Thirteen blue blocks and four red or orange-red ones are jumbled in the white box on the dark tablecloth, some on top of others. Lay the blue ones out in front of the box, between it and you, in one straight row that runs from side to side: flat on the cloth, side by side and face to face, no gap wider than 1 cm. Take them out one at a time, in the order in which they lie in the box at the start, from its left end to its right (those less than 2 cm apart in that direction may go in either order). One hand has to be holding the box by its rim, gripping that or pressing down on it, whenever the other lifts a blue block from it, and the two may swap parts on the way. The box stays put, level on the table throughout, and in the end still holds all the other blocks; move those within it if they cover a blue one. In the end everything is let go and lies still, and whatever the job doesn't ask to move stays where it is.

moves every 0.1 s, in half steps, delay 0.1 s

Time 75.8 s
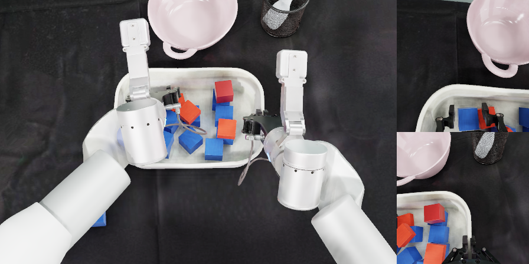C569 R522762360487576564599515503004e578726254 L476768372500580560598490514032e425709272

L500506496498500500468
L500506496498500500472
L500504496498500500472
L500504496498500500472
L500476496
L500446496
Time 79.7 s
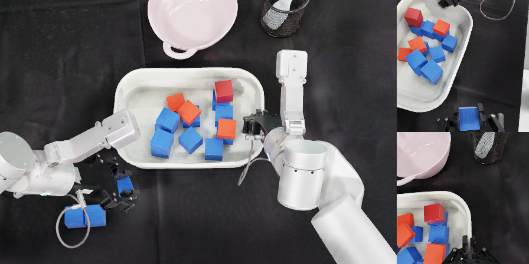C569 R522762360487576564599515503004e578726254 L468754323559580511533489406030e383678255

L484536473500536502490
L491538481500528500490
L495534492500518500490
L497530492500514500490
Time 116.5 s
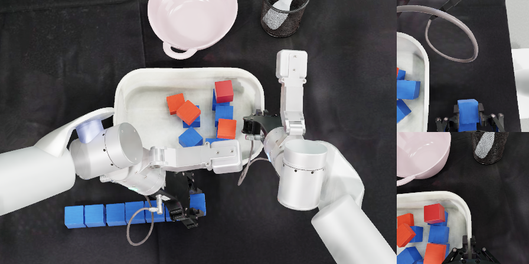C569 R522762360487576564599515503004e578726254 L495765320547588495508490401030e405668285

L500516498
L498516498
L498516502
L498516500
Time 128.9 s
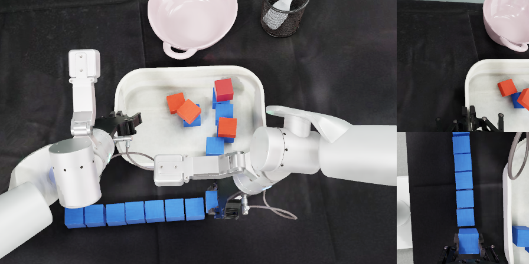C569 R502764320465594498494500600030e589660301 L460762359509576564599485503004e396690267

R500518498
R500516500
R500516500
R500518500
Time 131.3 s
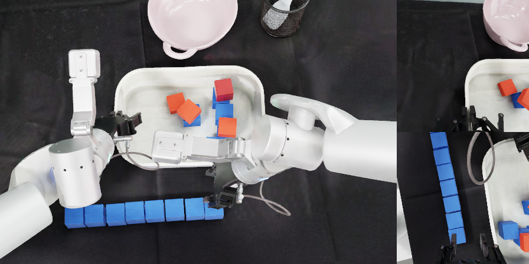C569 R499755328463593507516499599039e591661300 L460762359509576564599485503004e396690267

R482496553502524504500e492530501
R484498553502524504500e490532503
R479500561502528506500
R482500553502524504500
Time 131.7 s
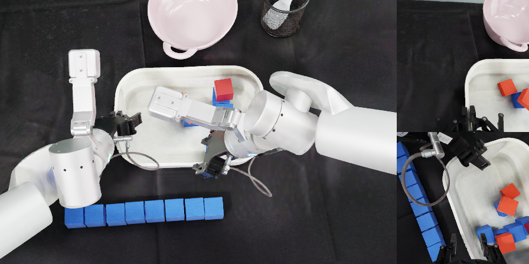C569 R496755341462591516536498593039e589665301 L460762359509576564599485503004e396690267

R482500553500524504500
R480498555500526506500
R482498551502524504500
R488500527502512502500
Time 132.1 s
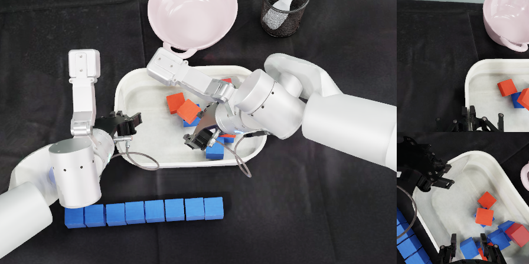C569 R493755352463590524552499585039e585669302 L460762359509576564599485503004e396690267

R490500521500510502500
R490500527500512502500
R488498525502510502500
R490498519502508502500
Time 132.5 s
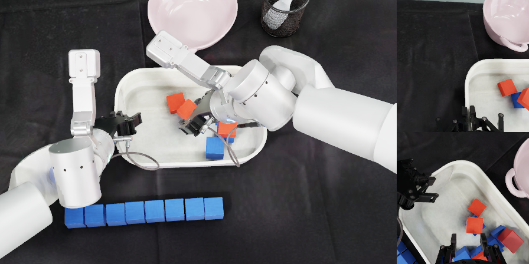C569 R492755357464589527558499581039e582671302 L460762359509576564599485503004e396690267

R491498515500508502500
R491500513500508502500
R491500513500506502500
R493498513500506502500
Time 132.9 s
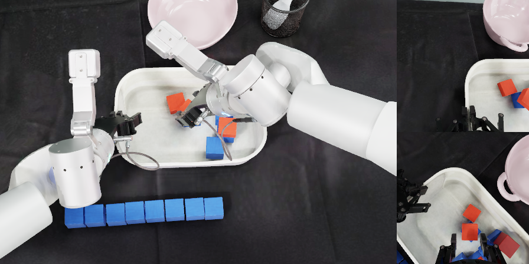C569 R491755361464589529563500578039e580672303 L460762359509576564599485503004e396690267

R493496513500506502500
R493498508
R494500502
R496498498
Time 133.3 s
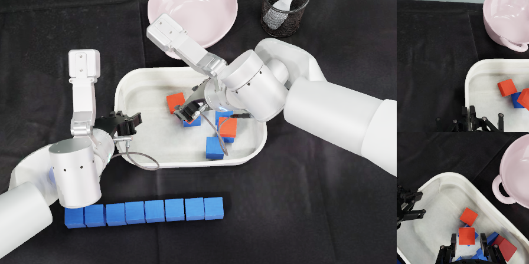C569 R491755362464588530565500576039e579673303 L460762359509576564599485503004e396690267

R496498498
R496498498
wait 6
R498516500
R498532502
R502544500
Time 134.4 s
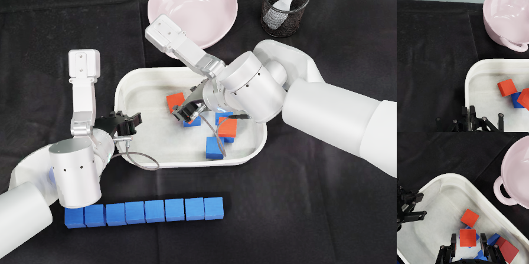C569 R490757363464588530565500576039e578674303 L460762359509576564599485503004e396690267

R502544498
R502534498
R500526498
R502512500500498500461
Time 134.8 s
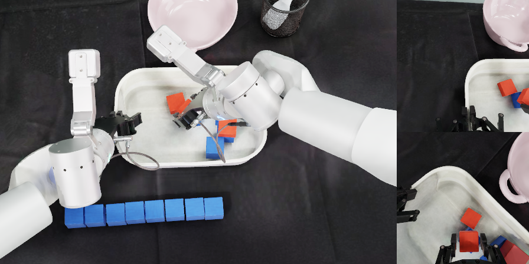C569 R490764362464588530565500576039e577677303 L460762359509576564599485503004e396690267

R502506500500498500461
R502502502500500500472
R504502502500500498472
R504500502500500498472
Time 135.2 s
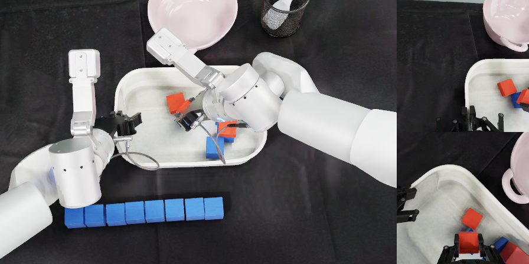C569 R490764362464588530564501577029e577676303 L460762359509576564599485503004e396690267

R504486502
R502470502
R502448504
R502434504
R502454506
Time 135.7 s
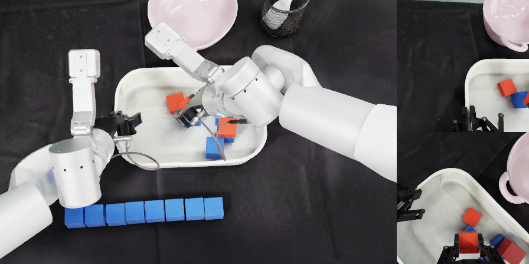C569 R490756362464589529564501577029e578674303 L460762359509576564599485503004e396690267

R502482506e508502499
R504500500e504508496
hold
hold
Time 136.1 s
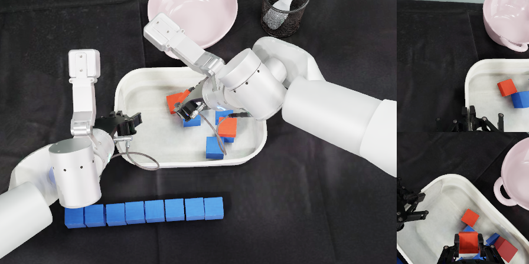C569 R490754362464588530564500577029e579674303 L460762359509576564599485503004e396690267

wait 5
R492506477500516500490
R484514455500534500490
R476534442500536502490
R480544452500532502490
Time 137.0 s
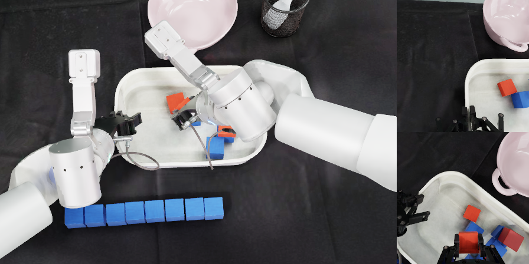C569 R489757357471588538578499562029e579680301 L460762359509576564599485503004e396690267

R484534469498520502490
R487530481498510502490
R493530491500508502490
R497532492500506500490
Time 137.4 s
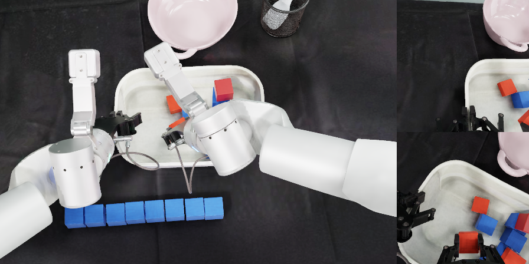C569 R487763352475588540585500553029e576686299 L460762359509576564599485503004e396690267

R498526494500506498490
R496520496
R496512496
R498512498
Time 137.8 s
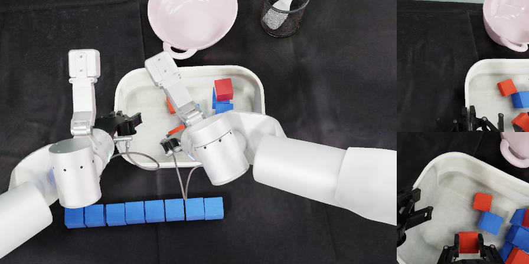C569 R487767351477588541586499551029e575689298 L460762359509576564599485503004e396690267

R498514500
R498516500
R498516500
R496512500
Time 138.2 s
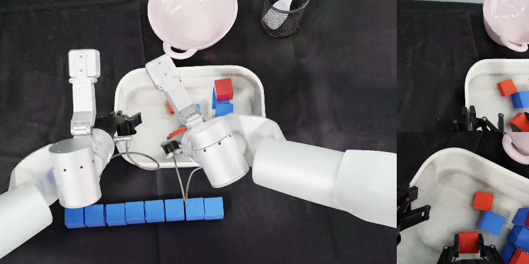C569 R487770352477588541586499551029e575690298 L460762359509576564599485503004e396690267

R496506498500500502514
R496502500500500502512e500510496
R500502500500500500510
hold
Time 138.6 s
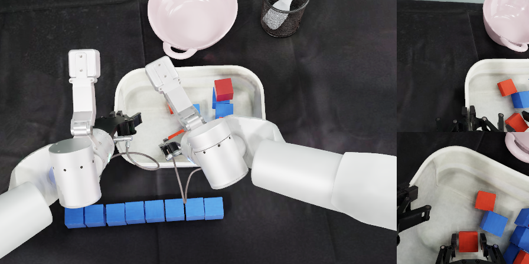C569 R486771351476588540586500551039e574690298 L460762359509576564599485503004e396690267

hold
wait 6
R500474502500496500500
R500450502500490500500
R499450508502478502506
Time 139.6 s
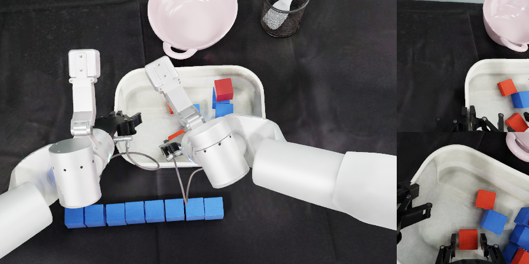C569 R486767351475589539584500553039e576689298 L460762359509576564599485503004e396690267

R499466508500466502506
R507476511500464498500
R509476515502466498500
R509478515502466500500
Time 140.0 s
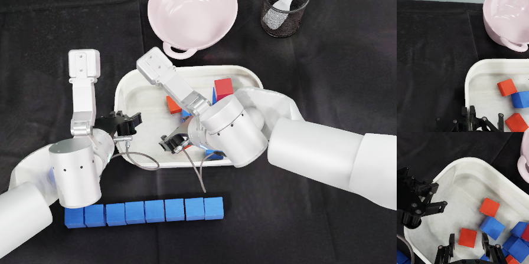C569 R486761352465588531568501574045e579681300 L460762359509576564599485503004e396690267

R511480515502464500500
R513480517500464498500
R515480519500466498500
R510482523502466500500
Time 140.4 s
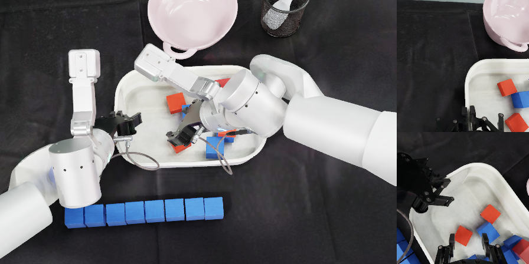C569 R487758354458588520545501589045e580673303 L460762359509576564599485503004e396690267

R510486521502464500500
R510488521502464498500
R512490523502464498500
R510492521502466498500
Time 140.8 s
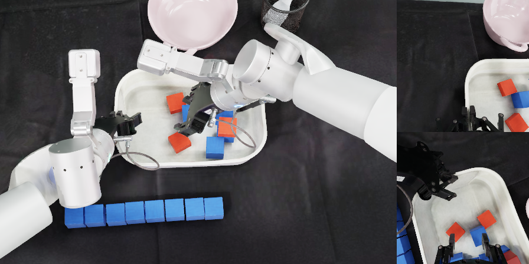C569 R489755357453588509519501598045e576667305 L460762359509576564599485503004e396690267

R511494519500472498500
R505496516500478500500e478502504
R505498516502480500500e478508502
R503500510500478500500
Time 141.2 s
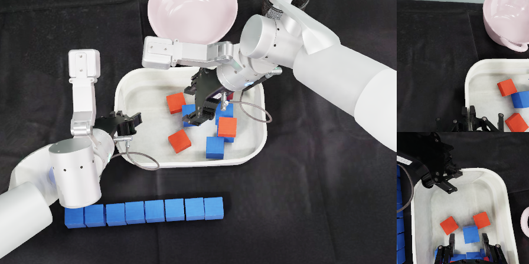C569 R491755361453588501501500600045e571665306 L460762359509576564599485503004e396690267

R505500510500476500500
R503500508500486500500
R502502504
hold
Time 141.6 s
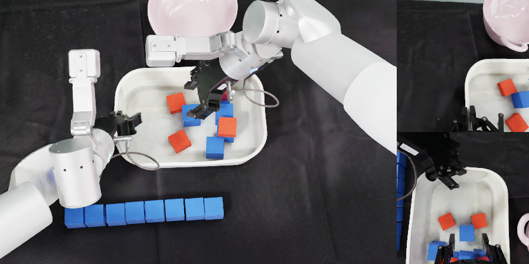C569 R492754362453588496491500600045e566666306 L460762359509576564599485503004e396690267

hold
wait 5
R500528500
R500556500500498500500
R500568496
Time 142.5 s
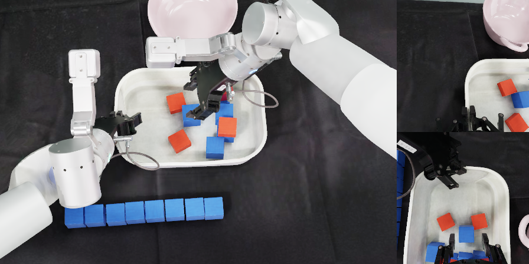C569 R492759362453588495489500599045e564669306 L460762359509576564599485503004e396690267

R500564498
R500548498
R500534498
R500516500500500500460
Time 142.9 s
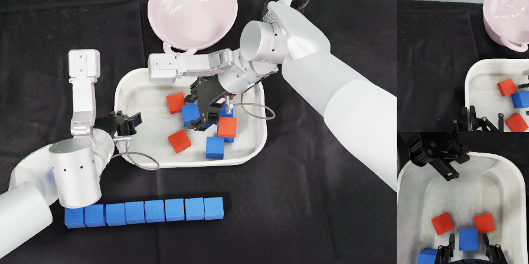C569 R492769362453588495489500599045e560676305 L460762359509576564599485503004e396690267

R500506500500500500460
R500500500500500500468
R500500500500500500471
R500500500500500500472
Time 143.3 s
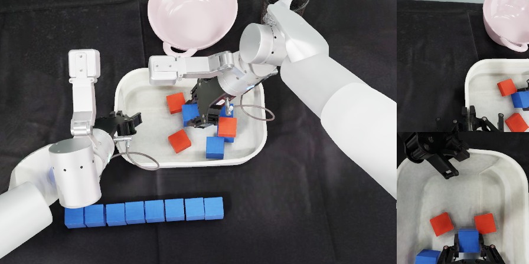C569 R492770362453588495489500599029e560675305 L460762359509576564599485503004e396690267

R500500500500500500471
R500472500
R500442500
R500406506
R500388506
R500426506e528468502
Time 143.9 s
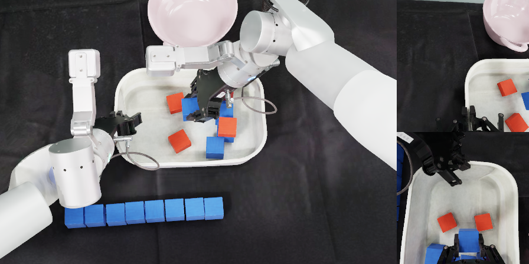C569 R491755361454588494489501599029e565669306 L460762359509576564599485503004e396690267

R500472506e512496499
hold
hold
hold
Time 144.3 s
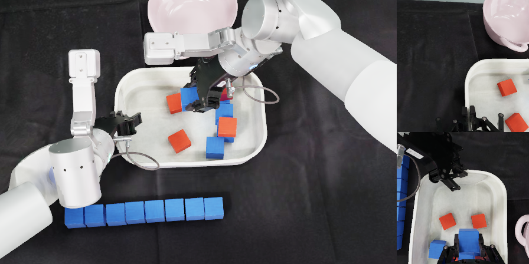C569 R491752362453588495489500599029e570665306 L460762359509576564599485503004e396690267

hold
R514498473
R528498446
R535496437
R535496437
R535498435500502500490
